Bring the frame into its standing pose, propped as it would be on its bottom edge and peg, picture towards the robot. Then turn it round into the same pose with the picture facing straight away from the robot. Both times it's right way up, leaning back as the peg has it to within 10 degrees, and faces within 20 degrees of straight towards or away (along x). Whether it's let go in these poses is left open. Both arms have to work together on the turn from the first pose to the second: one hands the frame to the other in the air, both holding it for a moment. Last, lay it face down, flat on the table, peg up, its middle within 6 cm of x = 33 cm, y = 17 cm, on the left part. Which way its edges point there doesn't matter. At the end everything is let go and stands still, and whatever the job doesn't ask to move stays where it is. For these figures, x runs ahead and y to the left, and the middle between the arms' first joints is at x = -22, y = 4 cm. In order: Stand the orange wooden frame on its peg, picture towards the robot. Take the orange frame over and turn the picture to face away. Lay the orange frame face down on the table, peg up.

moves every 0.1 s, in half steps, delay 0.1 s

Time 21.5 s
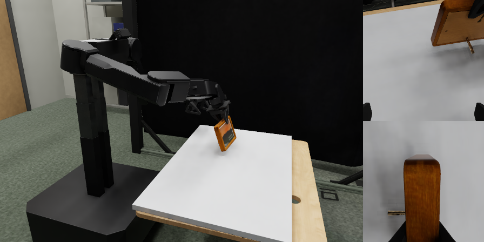C520 R552620559541591502583464458021e478556507 L533620605570536438434499425089e445611689

R500522498 L501506506
R499528494 L502504504
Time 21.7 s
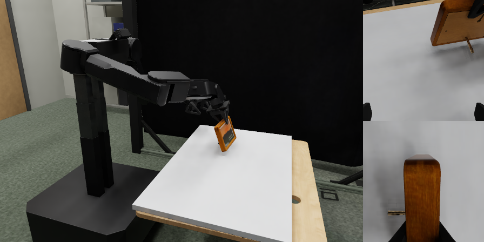C520 R552621560542591503583463459021e478556507 L533620605570536439434499425089e445611690

R499526492 L502504502
R501524492 L502504502
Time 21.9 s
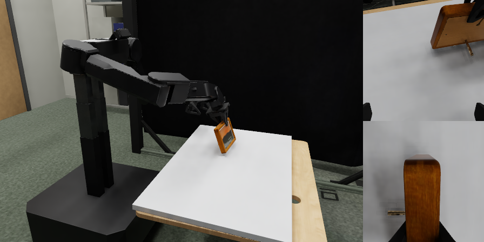C520 R552623560541591502583463459021e478557508 L533620606570537439434500425089e445610690

R503518494 L500504502
R501514494
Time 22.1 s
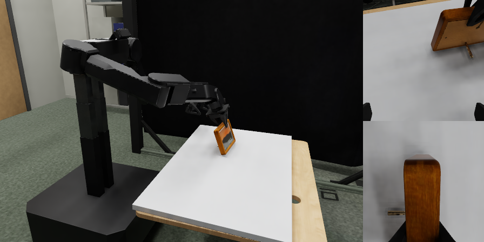C520 R552625560541591503584463459021e478558508 L533620606570537439434500425089e445610690

R501510492
R501510492
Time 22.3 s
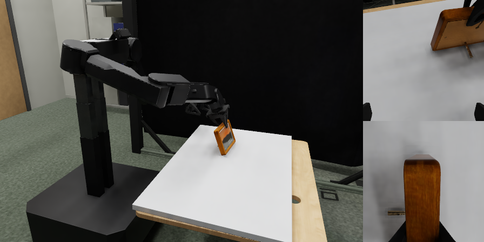C520 R552625560541591502583463459021e478558508 L533621606570537439434500425089e444610690

R501510492
R501510492
R501510492
R499510492
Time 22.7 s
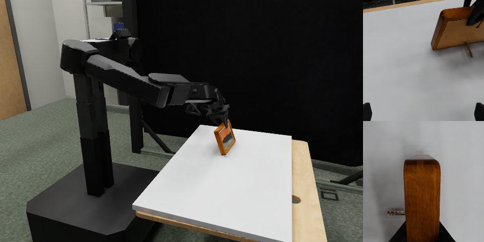C520 R552625560542591502583463459021e478558509 L533621606570537439434500425089e444610690

R499510492
R499510492
R499510492
R499510492
R499510492
R497510492
R497510492
R497510492
R497510492
R497502494
R497492492
R499466494
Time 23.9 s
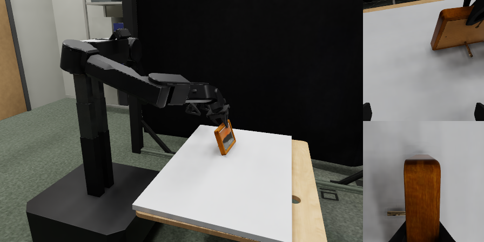C520 R553625560542591502583463459021e478558509 L533621606570537439434500425089e444610690

R498442496
R504410502506502499490
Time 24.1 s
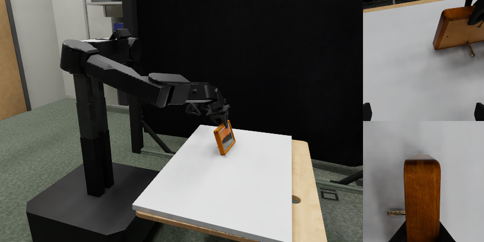C520 R552625559540592500584464459021e478558509 L533621606570537439434500425089e444610690

R510386503510502497490
R518390498522512498490
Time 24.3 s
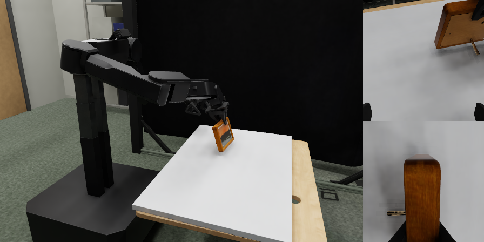C520 R551619561538593501584466458021e478555508 L533621606570537439434500425089e444610690

R518410498534522503490
R514444497547530511490
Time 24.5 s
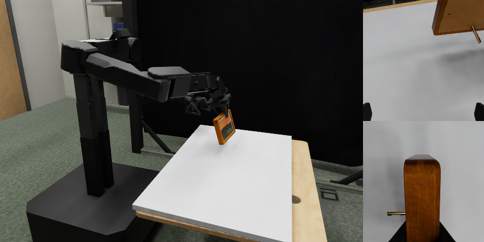C520 R552611562537593507582471451021e478553506 L533621606570537439434500425089e444610690

R519464494555538514490
R518486484560544518490
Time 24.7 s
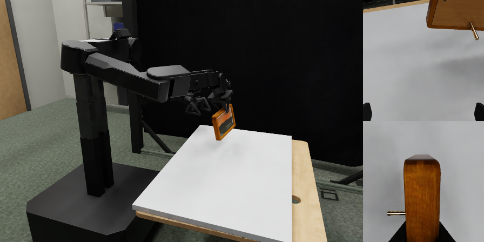C520 R553607564533592519578484439021e477554505 L533621606570537439434500425089e444610690

R514496479562546522490e475564473
R514496477562546520490
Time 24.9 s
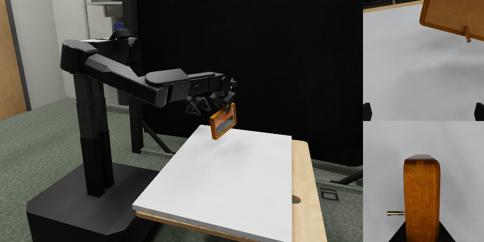C520 R554607564530590533568504427021e476559503 L533621606570537439434500425089e444610690

R514492483564544519490
R510496479562544518490
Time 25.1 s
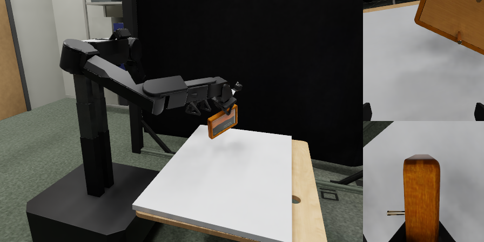C520 R554609564529583548554527420021e473567502 L533621606570537439434500425089e444610690

R510498477562544518490
R504504476562542518490
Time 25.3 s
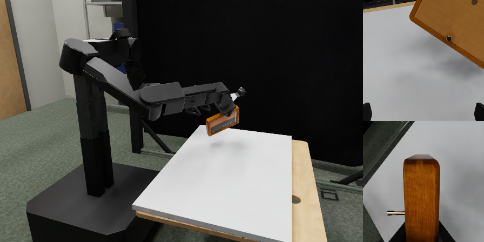C520 R555610564531574560538548421021e470574501 L533621606570537439434500425089e444610690

R502506478562544518490
R500510482562544518490
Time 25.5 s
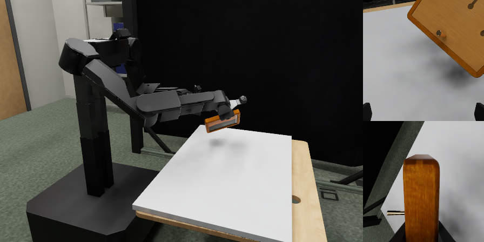C520 R555613563535563570521567429021e466581501 L533621606570537439434500425089e444610690

R495510487561540516490
R493518493553534511490
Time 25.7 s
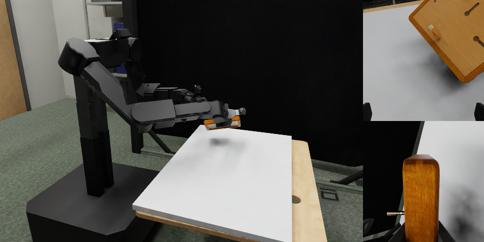C520 R555618562542551575503582443021e461590501 L533621606570537439434500425089e444610690

R496522498548530507490e451576531
R498530500536520504490e466556535
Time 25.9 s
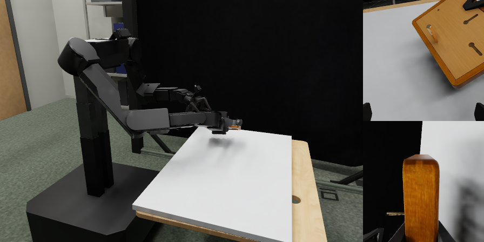C520 R554624561549541577492590457021e456598503 L533621606570537439434500425089e444610690

R505532511526514501490
R510528505514508501490
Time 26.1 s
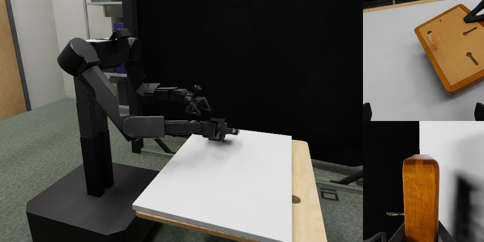C520 R552630562553535577488593467021e452604506 L533621606570537439434500425089e444610690

R513514495508504497490
R513502493506502497490
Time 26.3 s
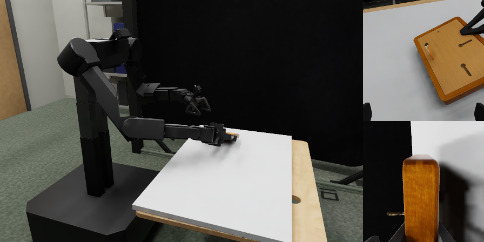C520 R552635562554533577486594469021e451605508 L533621606570537439434500425089e444610690

R512498497504502496490
R514490499505502494490
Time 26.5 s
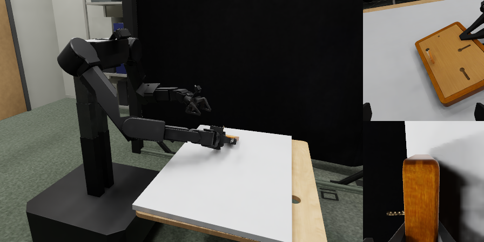C520 R552638562554533577486594469021e452605509 L533621606570537439434500425089e444610690

R514494499
R512496497
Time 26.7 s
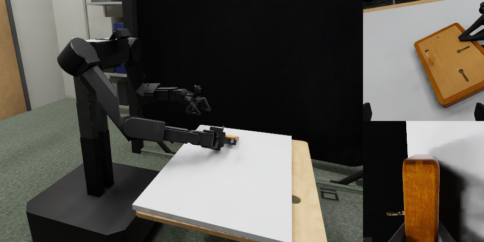C520 R552639562554532578487595470021e452605510 L533621606570537439434500425089e444610690

R511498495
R509498491
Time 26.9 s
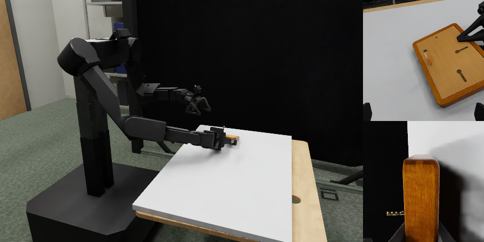C520 R553639563554531578488595471021e453605510 L533621606570537439434500425089e444610690

R509496491
R509496489
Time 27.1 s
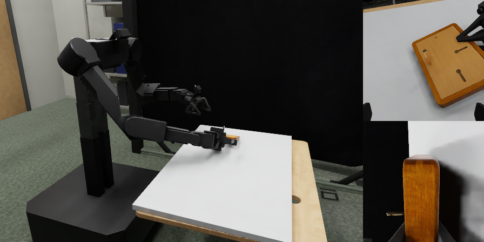C520 R553639563554530578489595471021e453605511 L533621606570537439434500425089e444610690

R507496489
R507496489
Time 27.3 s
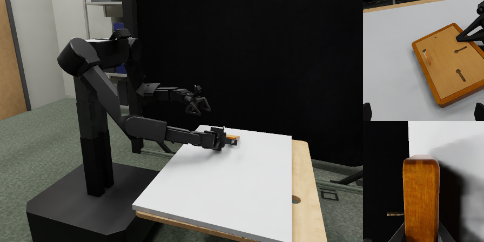C520 R553639563554530578489595471021e453604511 L533621606570537439434500425089e444610690

R507496489
R507496489
R505496490
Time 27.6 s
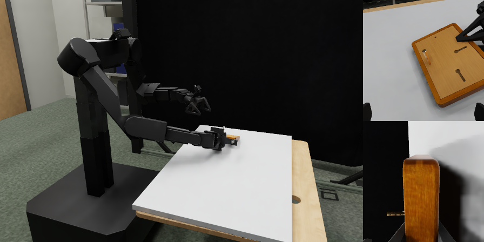C520 R553639563555530578489595471021e453604511 L533621606570537439434500425089e444610690

R503496490
R503496492
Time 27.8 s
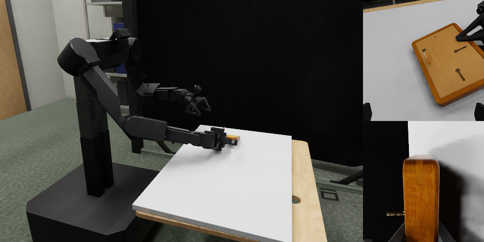C520 R553639563555530578488595471021e453604511 L533621606570537439434500425089e444610690

R503496494
R502498496
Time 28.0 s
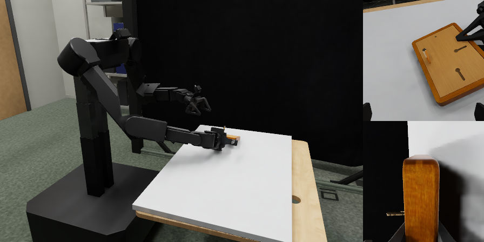C520 R553639563555530578488595472021e453604511 L533621606570537439434500425089e444610690

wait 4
R502498502498500502536
R502498504494500501536
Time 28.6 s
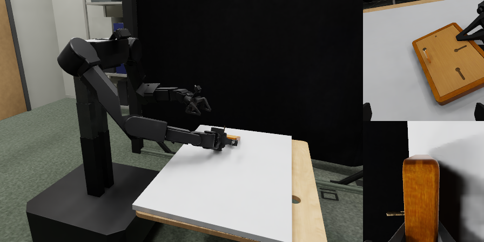C520 R554639562555531577487595471024e453604511 L533621606570537439434500425089e444610690

R501494510490498501530
R501492514486498503510
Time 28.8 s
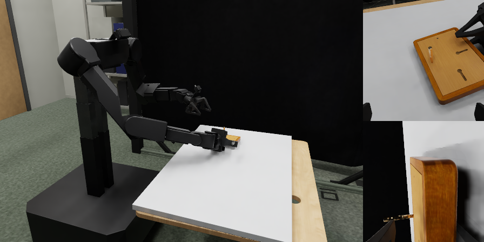C520 R554641562556533576484594470051e454604511 L533621606570537439434500425089e444610690

R499486512488496499500
R495486506492494497500
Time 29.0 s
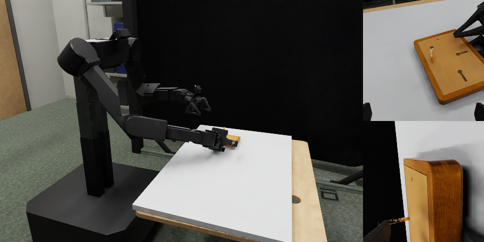C520 R554641562555538574482592467055e454604511 L533621606570537439434500425089e444610690

R493488489490496497500
R491488475488498499500
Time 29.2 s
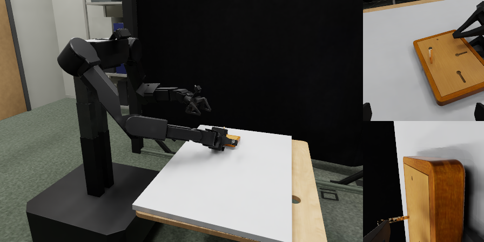C520 R554641562554539574481592465056e454604510 L533621606570537439434500425089e444610690

R485488466488498499500
R481490466488496499500
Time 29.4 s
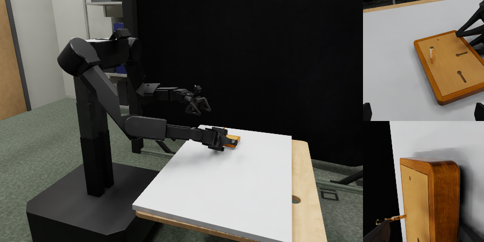C520 R553641559554543572480590462056e453604508 L533621606570537439434500425089e444610690

R483490474488496499500
R482494482490496499500
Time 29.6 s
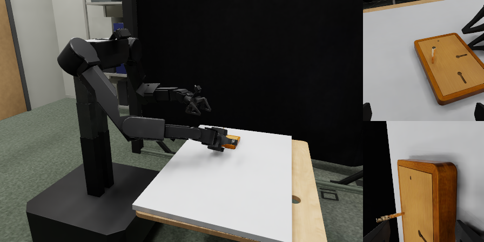C520 R552640555554545571479589459056e452603505 L533621606570537439434500425089e444610690

R482484484492496499500
R480478482494496499500
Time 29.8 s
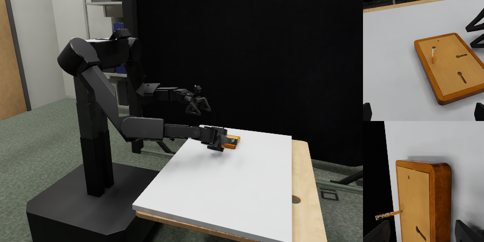C520 R551639553554547570479588457056e451603503 L533621606570537439434500425089e444610690

R479450472496496498500
R476430463
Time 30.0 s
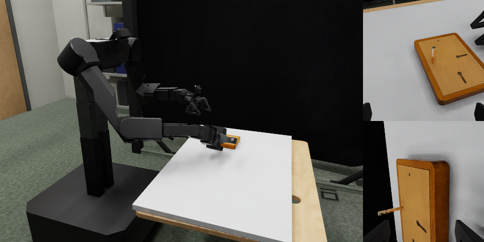C520 R550637551553549569478587455056e449603501 L533621606570537439434500425089e444610690

R479424466499496494500
R485430472499498492500
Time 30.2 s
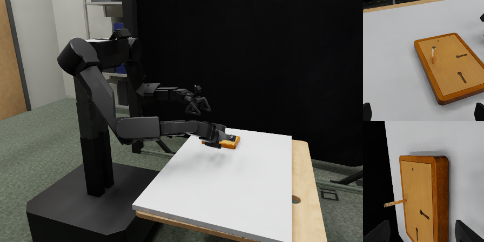C520 R547632547552551569477586454056e447602497 L533621606570537439434500425089e444610690

R491456491501498494500
R496470502501496492500
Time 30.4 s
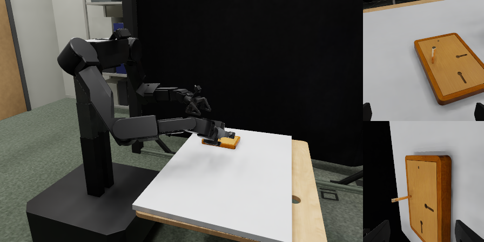C520 R546628544552550569477586454056e446602494 L533621606570537439434500425089e444610690

R498484502
R498486502
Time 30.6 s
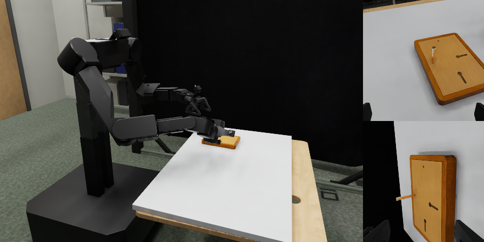C520 R546627544552550569479586454056e445601494 L533621606570537439434500425089e444610690

R498488500
R498488500
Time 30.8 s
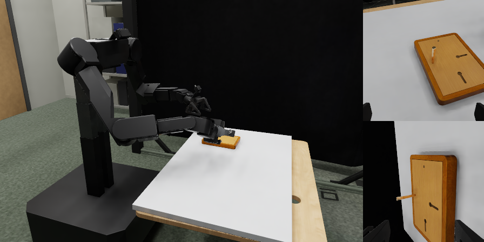C520 R546627544552549569479586454056e445601494 L533621606570537439434500425089e444610690

R498490500
R498492500
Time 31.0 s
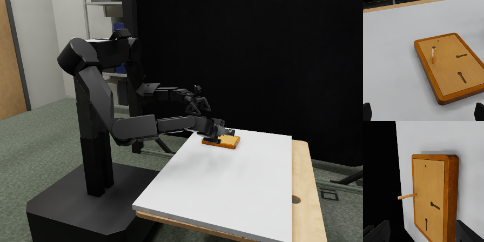C520 R546626544553549570480587454056e445601494 L533621606570537439434500425089e444610690

R500496500
hold
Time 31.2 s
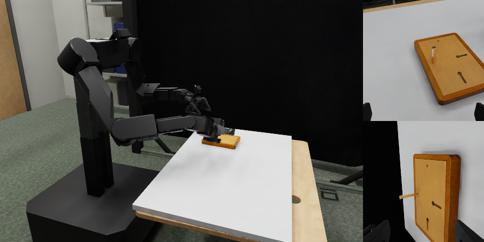C520 R546625544553549570480587454056e445601494 L533621606570537439434500425089e444610690

hold
hold
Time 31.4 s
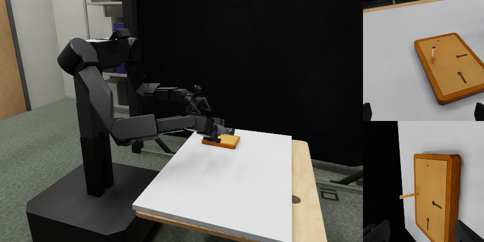C520 R546625544553549570480587454056e445601493 L533621606570537439434500425089e444610690

hold
hold
